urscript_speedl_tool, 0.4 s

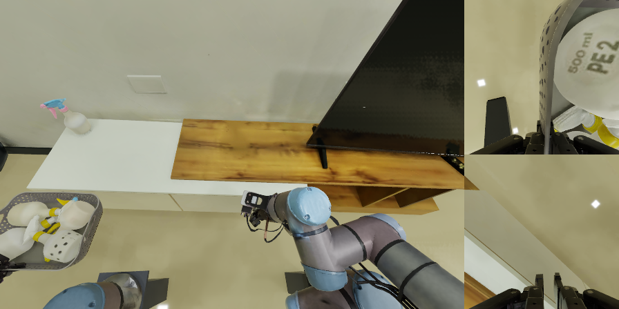R 106 656 177, -21 95 23, -73 1 -69, 14. L -677 722 6, 51 82 25, 3 -31 95, 4. Camera 1177, 2 85 53, 100 -2 0

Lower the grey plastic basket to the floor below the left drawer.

speedl(in_tool([0.000, 0.000, 0.000, 0.00, 0.00, 0.00]), a=5) # right
rq_move(214) # right
speedl(in_tool([0.058, -0.076, 0.274, 0.00, 0.00, 0.00]), a=5) # left
rq_move(255) # left
